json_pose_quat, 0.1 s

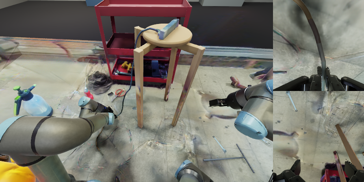R 377 -335 415, 49 2 -87, -5 100 0, 88. L 506 285 67, 18 -53 -83, 96 29 2, 9. Camera -41 71 948, 69 4 -72, 4 -100 -2
{"right": {"position": [0.377, -0.335, 0.415], "rotation": [0.254, -0.024, 0.967, 0.005], "gripper": 0.088}, "left": {"position": [0.506, 0.285, 0.067], "rotation": [0.241, 0.573, 0.765, -0.167], "gripper": 0.009}}

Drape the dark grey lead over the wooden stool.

{"left": {"position": [0.504, 0.291, 0.095], "rotation": [0.240, 0.570, 0.768, -0.167], "gripper": 0.000}}
